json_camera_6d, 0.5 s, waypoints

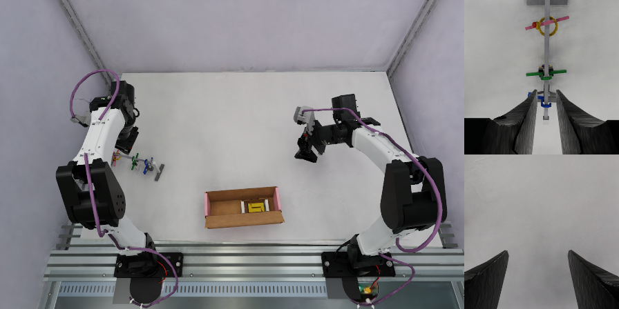R 216 -25 981, -71 9 70, 34 -82 46, 65. L -334 -19 963, -45 33 83, 25 -85 47, 20. Camera 946, -4 -50 -87
{"right": {"position": [0.216, -0.025, 0.981], "rotation": [-0.616, -0.563, -0.551, 0.341, -0.821, 0.458], "gripper": 0.065}, "left": {"position": [-0.334, -0.019, 0.963], "rotation": [-0.860, -0.415, -0.297, 0.246, -0.846, 0.472], "gripper": 0.020}}

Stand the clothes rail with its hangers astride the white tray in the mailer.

{"right": {"position": [0.216, -0.025, 0.981], "rotation": [-0.615, -0.563, -0.551, 0.341, -0.821, 0.458], "gripper": 0.066}, "left": {"position": [-0.340, -0.015, 0.968], "rotation": [-0.853, -0.426, -0.302, 0.248, -0.839, 0.484], "gripper": 0.021}}
